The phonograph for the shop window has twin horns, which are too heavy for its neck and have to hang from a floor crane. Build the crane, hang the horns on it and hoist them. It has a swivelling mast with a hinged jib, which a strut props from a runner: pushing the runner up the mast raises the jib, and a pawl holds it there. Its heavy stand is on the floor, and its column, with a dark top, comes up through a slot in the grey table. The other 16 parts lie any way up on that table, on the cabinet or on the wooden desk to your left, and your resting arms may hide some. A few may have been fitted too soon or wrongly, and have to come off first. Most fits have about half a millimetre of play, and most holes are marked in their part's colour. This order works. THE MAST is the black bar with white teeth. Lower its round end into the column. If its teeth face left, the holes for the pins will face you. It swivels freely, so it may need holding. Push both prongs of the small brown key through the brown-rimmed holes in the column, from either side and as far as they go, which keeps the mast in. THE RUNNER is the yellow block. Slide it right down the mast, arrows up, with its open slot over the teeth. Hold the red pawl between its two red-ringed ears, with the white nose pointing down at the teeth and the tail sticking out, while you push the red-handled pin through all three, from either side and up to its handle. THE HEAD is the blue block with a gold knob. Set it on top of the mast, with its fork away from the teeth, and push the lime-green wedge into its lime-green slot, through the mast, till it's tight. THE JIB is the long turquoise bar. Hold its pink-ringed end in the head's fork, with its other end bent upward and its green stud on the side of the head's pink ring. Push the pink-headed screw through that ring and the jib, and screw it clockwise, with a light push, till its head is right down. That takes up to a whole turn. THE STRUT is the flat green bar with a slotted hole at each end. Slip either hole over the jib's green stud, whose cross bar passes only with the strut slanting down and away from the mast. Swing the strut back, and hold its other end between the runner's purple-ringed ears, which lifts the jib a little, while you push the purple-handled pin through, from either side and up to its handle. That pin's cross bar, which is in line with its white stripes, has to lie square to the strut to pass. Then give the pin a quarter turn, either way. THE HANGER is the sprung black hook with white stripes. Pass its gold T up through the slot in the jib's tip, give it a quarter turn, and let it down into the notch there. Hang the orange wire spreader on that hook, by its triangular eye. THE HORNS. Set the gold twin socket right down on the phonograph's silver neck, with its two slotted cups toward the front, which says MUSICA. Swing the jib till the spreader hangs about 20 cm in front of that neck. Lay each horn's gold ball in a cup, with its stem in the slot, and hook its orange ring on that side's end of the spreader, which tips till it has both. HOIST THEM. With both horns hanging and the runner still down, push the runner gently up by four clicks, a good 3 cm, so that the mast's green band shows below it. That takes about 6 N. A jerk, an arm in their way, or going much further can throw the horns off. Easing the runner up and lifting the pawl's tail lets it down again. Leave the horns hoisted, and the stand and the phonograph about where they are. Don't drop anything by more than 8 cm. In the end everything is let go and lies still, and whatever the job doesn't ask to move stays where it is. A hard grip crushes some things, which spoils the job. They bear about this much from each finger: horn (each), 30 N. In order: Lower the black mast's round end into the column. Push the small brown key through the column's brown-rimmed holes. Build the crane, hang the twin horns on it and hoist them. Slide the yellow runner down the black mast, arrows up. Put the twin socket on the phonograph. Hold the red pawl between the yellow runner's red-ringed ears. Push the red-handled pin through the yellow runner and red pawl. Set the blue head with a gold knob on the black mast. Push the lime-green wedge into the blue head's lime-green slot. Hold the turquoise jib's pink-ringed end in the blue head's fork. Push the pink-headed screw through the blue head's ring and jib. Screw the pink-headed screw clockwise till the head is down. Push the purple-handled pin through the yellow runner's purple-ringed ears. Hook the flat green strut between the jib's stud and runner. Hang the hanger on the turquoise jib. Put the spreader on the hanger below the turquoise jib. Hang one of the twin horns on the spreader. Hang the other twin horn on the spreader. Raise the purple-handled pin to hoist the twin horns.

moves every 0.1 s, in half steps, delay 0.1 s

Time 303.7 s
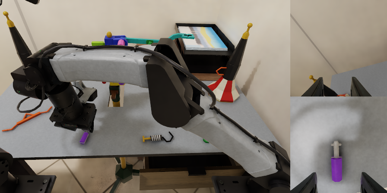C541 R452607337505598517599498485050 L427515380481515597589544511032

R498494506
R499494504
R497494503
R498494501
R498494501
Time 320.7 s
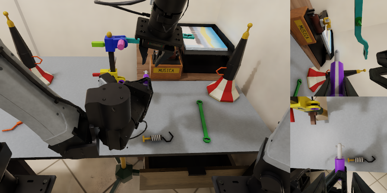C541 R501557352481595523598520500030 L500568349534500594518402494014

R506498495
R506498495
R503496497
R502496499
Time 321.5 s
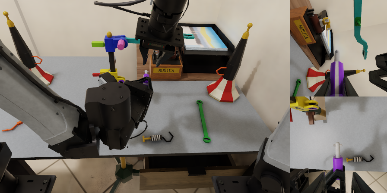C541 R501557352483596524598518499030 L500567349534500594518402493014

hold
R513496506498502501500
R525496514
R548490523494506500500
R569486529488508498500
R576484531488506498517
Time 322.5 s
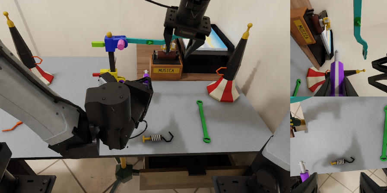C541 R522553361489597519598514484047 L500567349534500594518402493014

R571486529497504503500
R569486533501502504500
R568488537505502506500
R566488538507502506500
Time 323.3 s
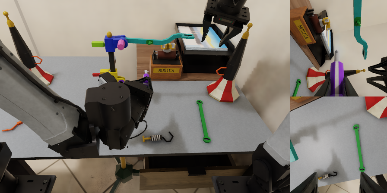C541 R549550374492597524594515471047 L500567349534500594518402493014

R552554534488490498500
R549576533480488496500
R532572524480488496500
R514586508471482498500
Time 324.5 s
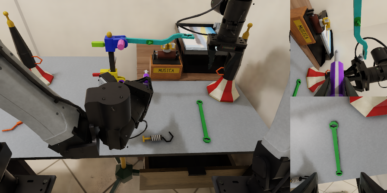C541 R557579374498600492599500484047 L500567349534500594518402493014

R481590459476488503500
R483586459480490503500
R482582457482492503500
R485568460484494504500
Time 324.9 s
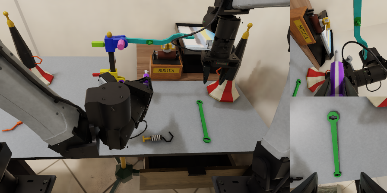C541 R555589370500599486599498487047 L500567349534500594518402493014

R487550467488496505500
R491544474490496505500
R492540479493498504500
R492538479493498504500
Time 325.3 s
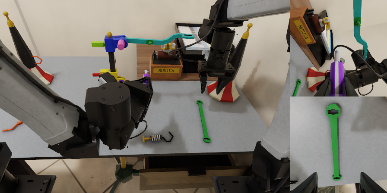C541 R554594367500599483599498488047 L500567349534500594518402493014

R491536481493498504500
R492530483493498504500
R493530488494500505500
R493532489496500505500
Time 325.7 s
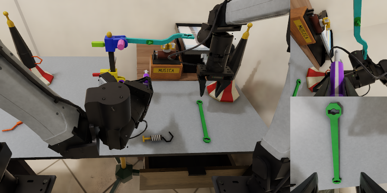C541 R554597367500599484599498489047 L500567349534500594518402493015

R491534489496500505500
R491530487494500505500
R492524485494500505500
R494522484493500504500
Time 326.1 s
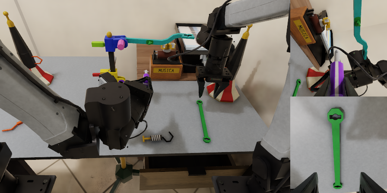C541 R554598368500599486599499489047 L500567349534500594518402493015

R494520484492500506500
R494520484492500506500
R494520484493500504500
R495516488494500505500
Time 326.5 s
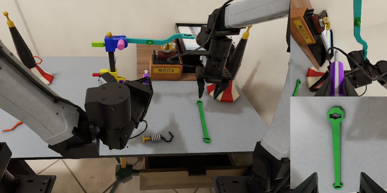C541 R553600367499599484599499489047 L500567349534500594518402493015

R496510493
R497508495
R499506498
R500504500
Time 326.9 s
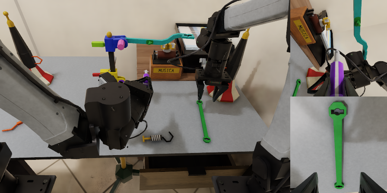C541 R553600366498599483599500489048 L500567349534500594518402493015

hold
hold
hold
hold
hold
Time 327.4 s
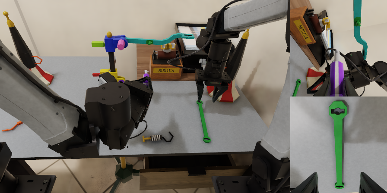C541 R553601366498598483599500489048 L500567349534500594518402493015

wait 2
R502506501
R500512500
R500530494498498499500
R500544487
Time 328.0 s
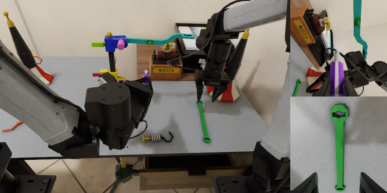C541 R553604367497599484599501489048 L500567349534500594518402493015

R502536488494498498500
R500532487494500498500
R498530491
R499530489
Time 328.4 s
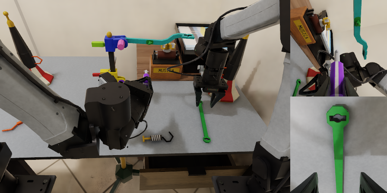C541 R553609366498599483599500489048 L500567349534500594518402493015

R500526487
R499522489
R497518491
R497518491
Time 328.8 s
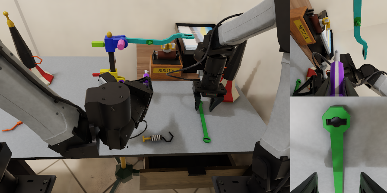C541 R553613365498598483599500489048 L500567349534500594518402493015

R497518491
R497518489
R497512491
R498506493
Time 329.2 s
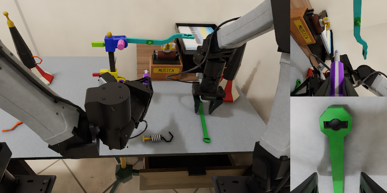C541 R553615364498598482599500489048 L500567349534500594518402493015

R497504495
R497502495
R498502493
R498502493
R497502495
hold
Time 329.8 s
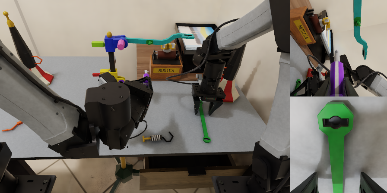C541 R553616364498598482599500489048 L500567349534500594518402493015

hold
hold
hold
R500500500501500498460
R500500500500500500460
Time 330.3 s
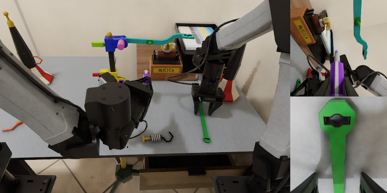C541 R552616364498598482599500489026 L500567349534500594518402493015

R500500500500500500474
R502500501500500500489
R502500501500500500490
R502500501500500500490
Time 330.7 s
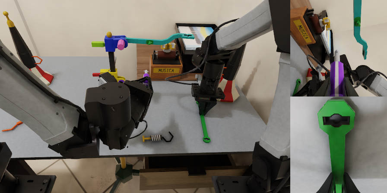C541 R552616364498598482599500489011 L500567349534500594518402493015

hold
R502498501
R500498500
R500500500
R500486508504500501490 L491498503500500506490
R497472516506500502490 L480496504501502511490
R499460510 L468490516500504521490
R498448506504500501490 L465488525500508529490
R516428509514492496490 L466484530497512530490
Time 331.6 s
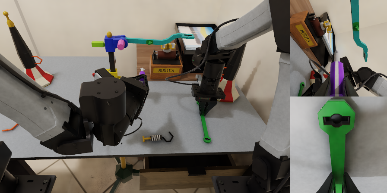C541 R553614362499598479599499489011 L495565351534504594526404494015

R532412518523482492490 L469484526498516529490
R544406519531476488490 L473490521496518526490
R549402517534468485490 L465500521494520534490
R547402510533464481490 L454506520490522541490
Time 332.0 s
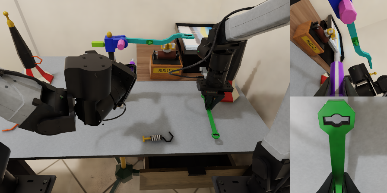C541 R557603362503599489600497497011 L488562356537512592542409495015

R536428505524470484490 L469506512492520527490
R534430500524470482490 L467500505489522524490
R533428493523466478490 L455510503484524533490
R536414486528462475490 L437500500478526533490
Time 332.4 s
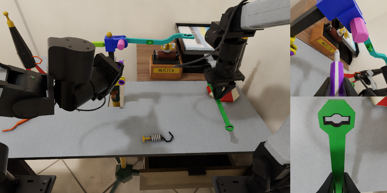C541 R561592362510599503599490510011 L477565358539529587559419500015

R534412483531460474490 L439484494476528526490
R525438485521468477490 L471478491484526512490
R526442483520470475490 L502478492493522502490
R529438479521470471490 L516490494496516501490
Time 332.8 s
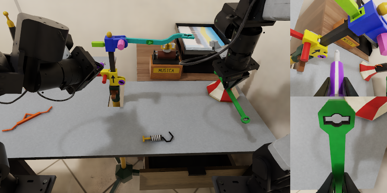C541 R564581361517597520595478522011 L467564358542542581568427503015

R530426476526466468490 L513494498498510501490
R530420478531466465490 L510490503
R527430479530468463490 L505490504
R526436483530472461490 L505490506
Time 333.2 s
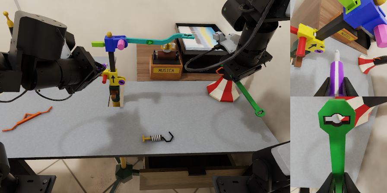C541 R567570357525589538587462532011 L468564357545543579568427501015

R517442491532476462490 L503494503
R510442501537480461490
R494454513540486464490
R481462521541490466490
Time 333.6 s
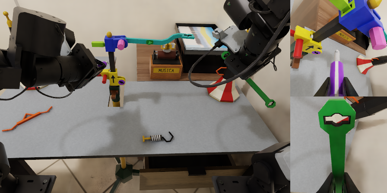C541 R564563358531575559573442536011 L469563358545543578568427501015

R463470525545494474490
R453472526549500483490
R472476517539506489490
R467482511535508494490
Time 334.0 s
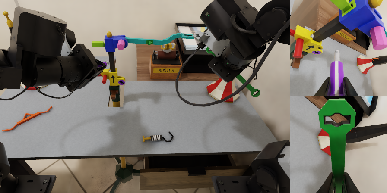C541 R555562361530560574567431529011 L469563358545543578568427501015

R453486509538506499490
R445490509539504503490
R445494502538506507490
R442494497539504510490
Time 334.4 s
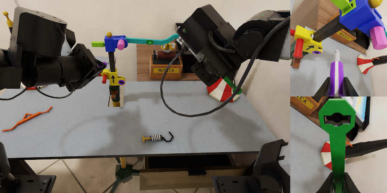C541 R542563363526547584568429519011 L469563358545543578568427501015

R441496495538504511490
R442498491538502513490
R441498489537502517490
R448498487533502516490
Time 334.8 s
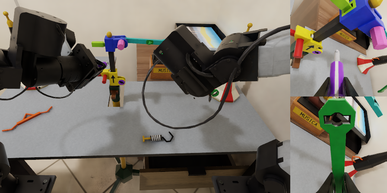C541 R530565362519536592573433511011 L469563358545543578568427501015

R447504488529500515490
R442510491526498516490
R440516491523494515490
R458512517521496508490
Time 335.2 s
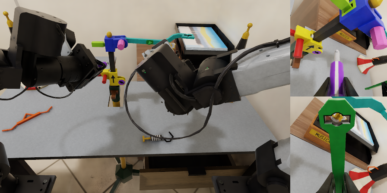C541 R517568360510525596582444506011 L469563358545543578568427501015

R478502537518500501490
R493500546514502488490
R500506544510502482490
R499508531504500480490
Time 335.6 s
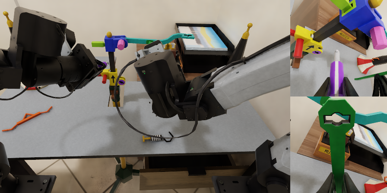C541 R512568367508514599588452500011 L469563358545543578568427501015

R501504525501498482490
R499494523501498490490
R499492523500500492490
R498492520
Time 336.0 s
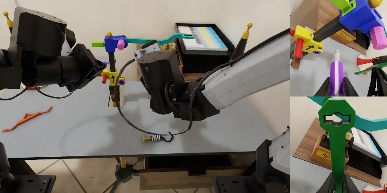C541 R512569370508514599585447501011 L469563358545543578568427501015

R497488516
R495486517501500502490
R492488519501498502490
R489490522
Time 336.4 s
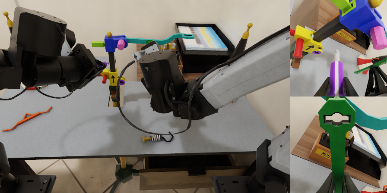C541 R512570372507515599584445502011 L469563358545543578568427501015

R489488517
R490484512
R493478510
R495476511505500506490
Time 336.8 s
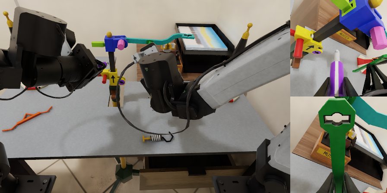C541 R511572373506515599583445503011 L469563358545543578568427501015

R495476511505500506490
R495478509
R496480507
R496484505
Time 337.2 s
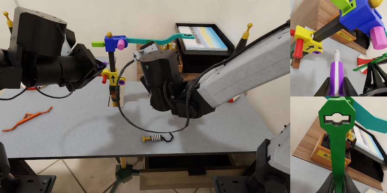C541 R511570374506514599584446503011 L469563358545543578568427501015

R499492502
R500494500
R500496500
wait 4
R500496506500502500490
R501498511
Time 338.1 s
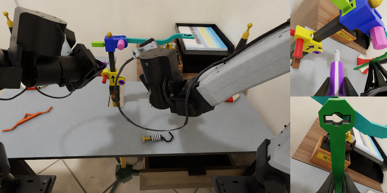C541 R510569374506514599584446502011 L469563358545543578568427501015

R502500509
R501506504
R499508502
R498508501
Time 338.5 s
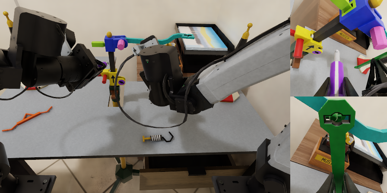C541 R511568375507514599585447501011 L469563358545543578568427501015

R498508501
R498508501
R498508499
R500508500
R500506500
R500504500
hold
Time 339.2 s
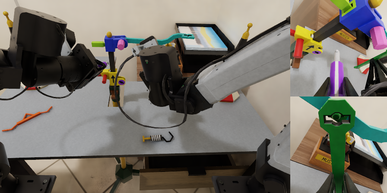C541 R511569376507514599584446502011 L469563358545543578568427501015

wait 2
R498502506
R495504511
R495502511
R494498513
R496494513
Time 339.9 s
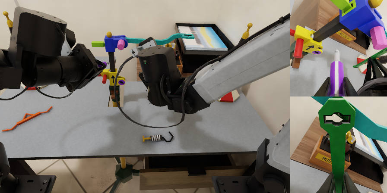C541 R510570377507514599584445502011 L469563358545543578568427501015

R497494512
R500496506
R503496503
R504498501
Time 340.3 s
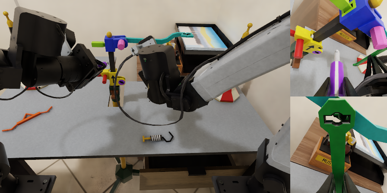C541 R510569378507514599584446502011 L469563358545543578568427501015

R504498499
R504498499
R504498499
R502498499
R502498499
R502498499
R502498499
R502500499
R502500499
R504500499
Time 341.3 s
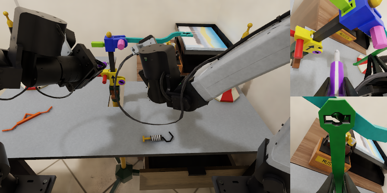C541 R510569379507514599584446502011 L469563358545543578568427501015

R502500499
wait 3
R502500501
R501498504
R503498505
R503498503
hold
hold
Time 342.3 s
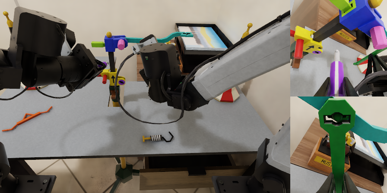C541 R511569379507514599584446502011 L469563358545543578568427501015

hold
hold
R500500506
R498498512
R497498512
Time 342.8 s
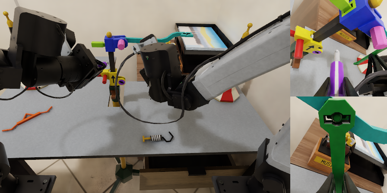C541 R511569380506514599584446502011 L469563358545543578568427501015

R496498513
R497498518
R497498516
R498500512
